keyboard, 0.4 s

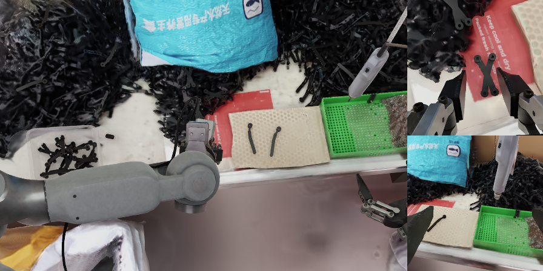R 339 911 319, -26 26 93, 96 -1 27, 100. L 0 1099 441, 6 85 53, 99 0 -11, 32. Camera 1143, 0 92 39, 100 0 0

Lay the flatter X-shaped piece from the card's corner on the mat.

L> d4 f5 q1
